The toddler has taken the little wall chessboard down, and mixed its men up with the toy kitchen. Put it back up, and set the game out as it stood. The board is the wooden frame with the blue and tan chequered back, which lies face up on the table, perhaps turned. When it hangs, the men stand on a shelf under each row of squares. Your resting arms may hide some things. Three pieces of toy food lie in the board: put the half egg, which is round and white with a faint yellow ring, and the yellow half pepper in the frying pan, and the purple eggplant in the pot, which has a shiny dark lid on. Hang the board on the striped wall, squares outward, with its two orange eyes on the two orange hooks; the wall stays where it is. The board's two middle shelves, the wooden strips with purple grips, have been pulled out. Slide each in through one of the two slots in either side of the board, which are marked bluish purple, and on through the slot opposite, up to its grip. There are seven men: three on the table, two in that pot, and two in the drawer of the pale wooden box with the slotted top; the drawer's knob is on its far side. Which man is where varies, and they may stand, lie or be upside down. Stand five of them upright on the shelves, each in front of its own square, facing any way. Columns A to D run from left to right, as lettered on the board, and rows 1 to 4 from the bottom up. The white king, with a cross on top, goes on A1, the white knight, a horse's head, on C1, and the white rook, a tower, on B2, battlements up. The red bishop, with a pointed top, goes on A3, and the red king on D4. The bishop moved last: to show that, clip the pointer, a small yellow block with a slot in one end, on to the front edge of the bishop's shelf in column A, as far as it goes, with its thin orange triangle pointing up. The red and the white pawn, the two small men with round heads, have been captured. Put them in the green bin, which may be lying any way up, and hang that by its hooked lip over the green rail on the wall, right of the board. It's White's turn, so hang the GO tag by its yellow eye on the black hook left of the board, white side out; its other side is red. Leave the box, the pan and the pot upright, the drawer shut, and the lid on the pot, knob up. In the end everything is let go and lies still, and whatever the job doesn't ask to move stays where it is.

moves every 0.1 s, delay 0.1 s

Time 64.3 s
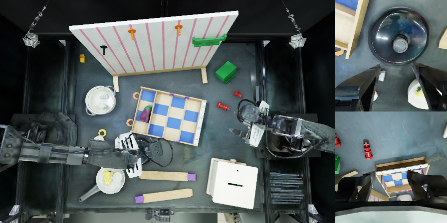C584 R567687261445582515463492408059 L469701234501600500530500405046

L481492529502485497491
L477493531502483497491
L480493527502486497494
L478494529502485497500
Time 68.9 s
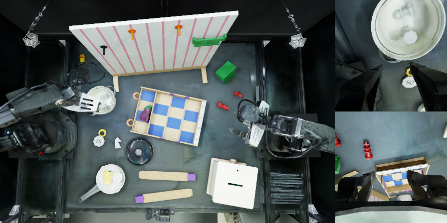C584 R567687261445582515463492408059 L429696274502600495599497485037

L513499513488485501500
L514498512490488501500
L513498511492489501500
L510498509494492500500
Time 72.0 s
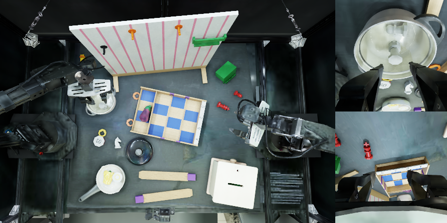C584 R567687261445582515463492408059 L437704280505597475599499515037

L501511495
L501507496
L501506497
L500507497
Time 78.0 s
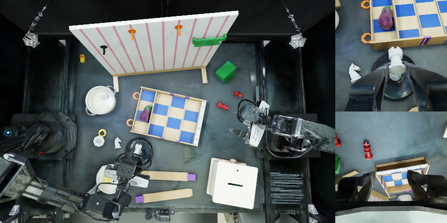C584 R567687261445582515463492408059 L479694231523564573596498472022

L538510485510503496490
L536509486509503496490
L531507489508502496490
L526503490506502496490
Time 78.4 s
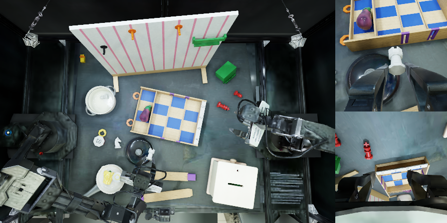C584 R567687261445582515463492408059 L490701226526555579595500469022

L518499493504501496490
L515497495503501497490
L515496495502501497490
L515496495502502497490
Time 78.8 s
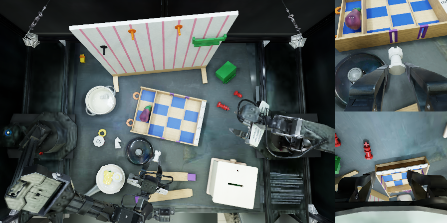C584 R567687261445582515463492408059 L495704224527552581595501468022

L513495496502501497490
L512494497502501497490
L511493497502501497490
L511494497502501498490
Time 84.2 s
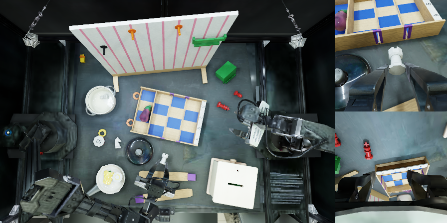C584 R567687261445582515463492408059 L501705222531548582594498465022

L497520502
L497517502
L497516502
L497516503
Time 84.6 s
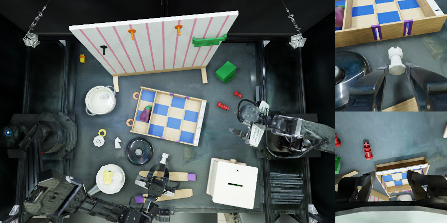C584 R567687261445582515463492408059 L501708222531548582594498465022

L497518503
L497517502
L497517503
L497513502
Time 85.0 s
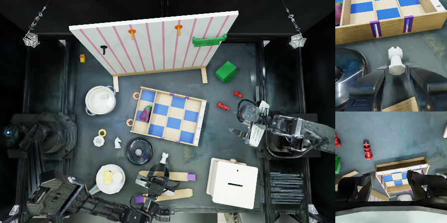C584 R567687261445582515463492408059 L501711222531548582594498465022

L497511503
L497510502
L497510503
L497509502
L497510503
L497510502
L497509502
L497509502
L497509503
L497509502
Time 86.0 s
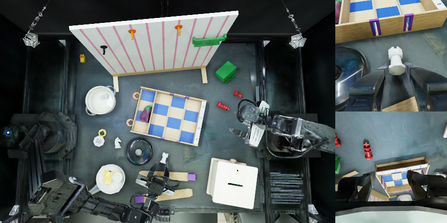C584 R567687261445582515463492408059 L501712222531548582594499465022

L497507502
L498505501
L498505502
L498504502
L498504502
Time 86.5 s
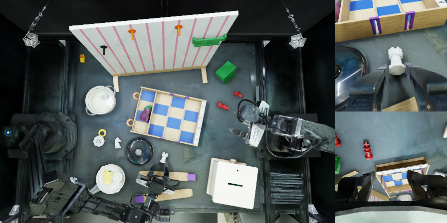C584 R567687261445582515463492408059 L501713222531547582594499465022

L498503501
L498503501
L498503501
L498503501
L498502501
L498502501
L499502501
L499502500
L499502500
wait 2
L498502501
L499501501
L499502501
L499502500
L499502500
L499501500500500500516
L499501501500500501516
L499502500500500500514
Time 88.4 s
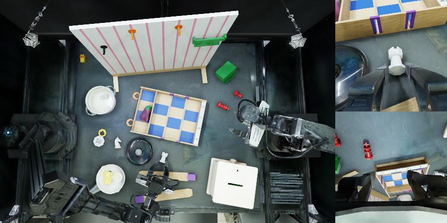C584 R567687261445582515463492408059 L500713222531547583594499466035

L499502499
L499502500
hold
hold
L499502501
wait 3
L497488494
L494476487
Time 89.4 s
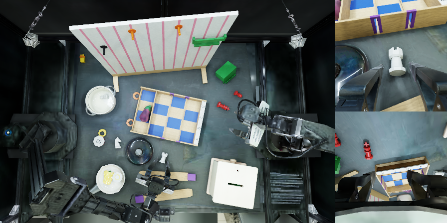C584 R567687261445582515463492408059 L500713222530547583594499466037

L490464489499501502500
L488456494497503502500
L486462511496505503500
L483472524496506506500
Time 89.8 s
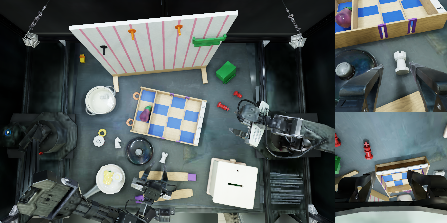C584 R567687261445582515463492408059 L496703221531549582593503463037

L484478533495507507500
L489484527496504505500
L488486527497504504500
L484487529497506506500
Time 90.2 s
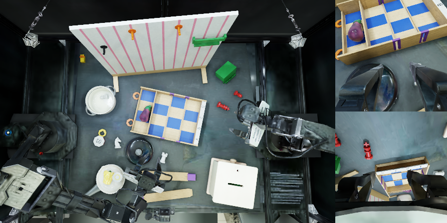C584 R567687261445582515463492408059 L490698230533555577590508456037

L482485534496508508500
L489488526497505505500
L487490527496504505500
L483491529496507507500
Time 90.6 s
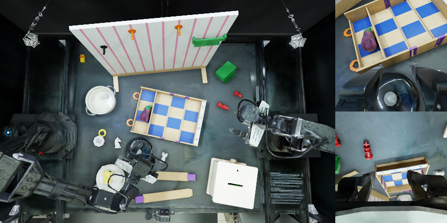C584 R567687261445582515463492408059 L485694239534560572585513449037

L480488534496508508500
L486491526497504506500
L485494525497505506500
L481495528496507508500
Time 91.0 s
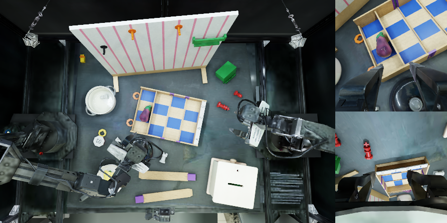C584 R567687261445582515463492408059 L479691249534566567579518442037

L478493534495508509500
L484495524496505506500
L483498523496506507500
L479499525496508509500
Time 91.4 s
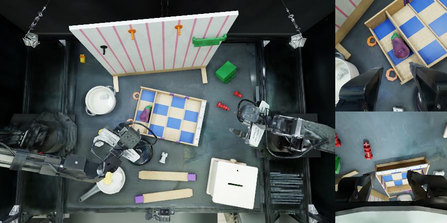C584 R567687261445582515463492408059 L472689258534572560571523433037

L478498530496508509500
L475501531495508510500
L473503530494510511500
L476504525494508510500
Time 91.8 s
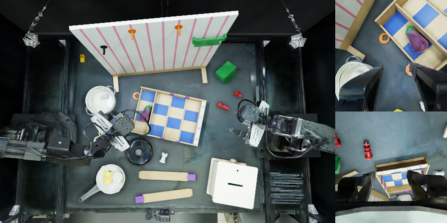C584 R567687261445582515463492408059 L463688268531580552558528424037

L476506524494508510500
L474509523494509511500
L478509520495507509500
L476511519495508510500
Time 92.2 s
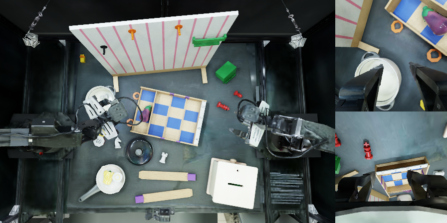C584 R567687261445582515463492408059 L454689276525586544546529416037

L473514518494510512500
L478513515494507509500
L481514512494505508500
L482515509495506508500
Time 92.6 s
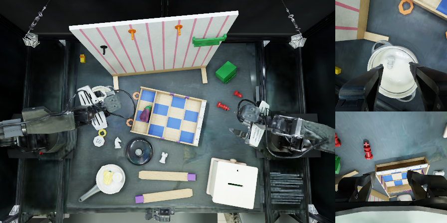C584 R567687261445582515463492408059 L445693281519591536532529410037

L482515509495506508500
L485512508496505506500
L489511504497504504500
L493510502497503503500
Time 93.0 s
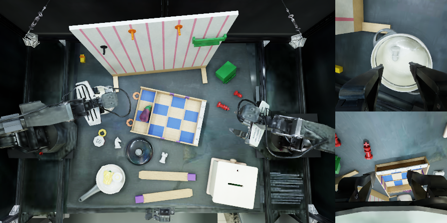C584 R567687261445582515463492408059 L439697284513594531522528407037

L494510501497502503500
L495509502497501503500
L496509501498502503500
L496508501498502503500
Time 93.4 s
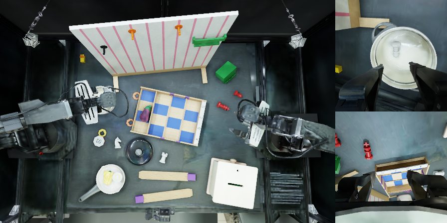C584 R567687261445582515463492408059 L437699284512595529518527405037

L496509501498502503500
L496508501498501502500
L498507500
L500505500
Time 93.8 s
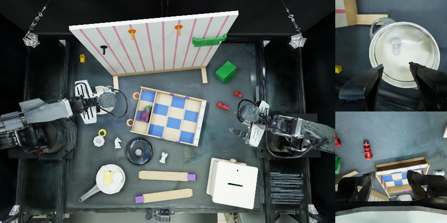C584 R567687261445582515463492408059 L435700285510595528516527405037

L502503500
L501504499
L501503500
L501504499
L501503500
L501504500
L502504500
L501504500
L501503500
L501503500
L501503500
L501504500
L501504500
L501503500
L502502500
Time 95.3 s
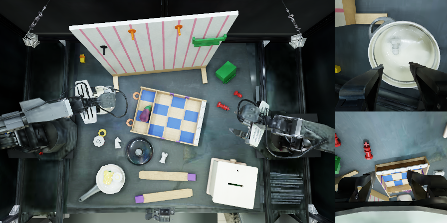C584 R567687261445582515463492408059 L435701284510596528516526405037

L502502500
L501502500
hold
hold
hold
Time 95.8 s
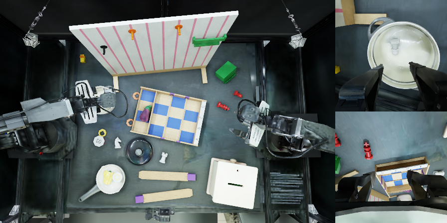C584 R567687261445582515463492408059 L435701284510596527516526405037

L502508502
L503516505
L503521506
L502521506
L501513504
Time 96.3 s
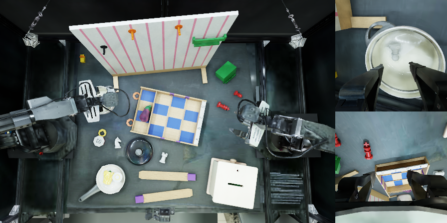C584 R567687261445582515463492408059 L436707286510596527515525404037

L500512503
L500512504
L500512503
L499508502
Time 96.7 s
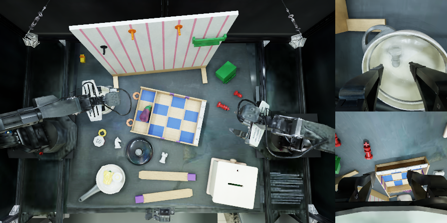C584 R567687261445582515463492408059 L437711287510596527515525404037

L499507501
L500507502
L500507502
L499508502
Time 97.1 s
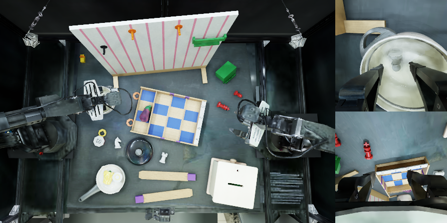C584 R567687261445582515463492408059 L437713288510596527515525404037

L499508502
L499506501
L499503500
hold
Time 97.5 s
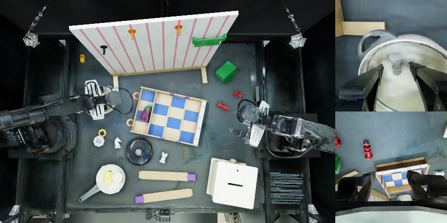C584 R567687261445582515463492408059 L437715289510596527515525404037

hold
hold
L499501499500499500463
L498501500499499500463
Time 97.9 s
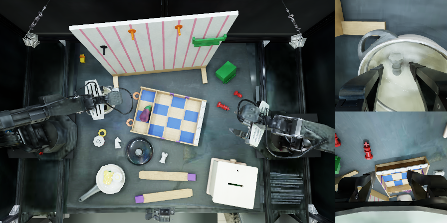C584 R567687261445582515463492408059 L437715289510596527516525405023

L500500500500500500477
L499501499499500500489
L499501499500500500489
L500501499500500500489
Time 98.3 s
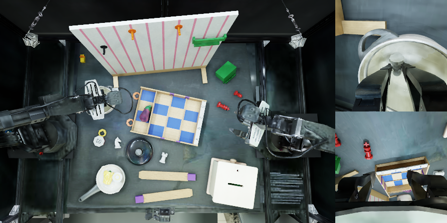C584 R567687261445582515463492408059 L437715289510596527516526405012

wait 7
L499487500
L500473500
L501462501
L504456502
L516457492499500498490
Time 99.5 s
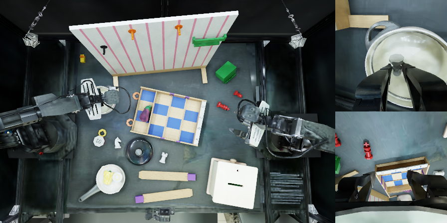C584 R567687261445582515463492408059 L435707288508596526516525404012

L528459482
L536468475498501498490
L537476473497501498490
L537481474497501498490
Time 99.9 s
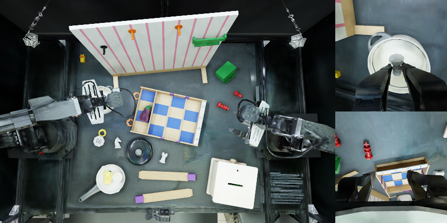C584 R567687261445582515463492408059 L444697281508597524516522404012

L526486483
L527487483498501498490
L530488480
L535487474497500498490
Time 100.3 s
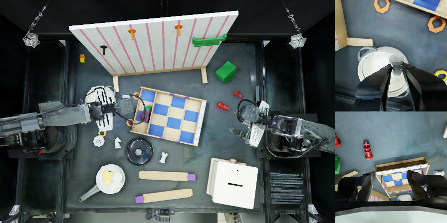C584 R567687261445582515463492408059 L453694275508597521517520403011

L527489481498501498490
L527490482498500498490
L531491479498500498490
L536490473497501497490
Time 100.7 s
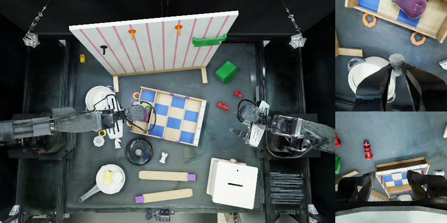C584 R567687261445582515463492408059 L462693268508598519517517403011

L526491480498501497490
L526492481498500498490
L531493478497500498490
L536493472497501497490
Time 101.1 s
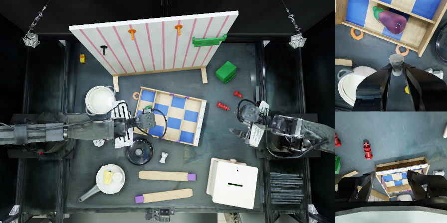C584 R567687261445582515463492408059 L471693261509598516517514403011

L527492479498501497490
L526493480498501497490
L531495478497500497490
L536495473497500497490
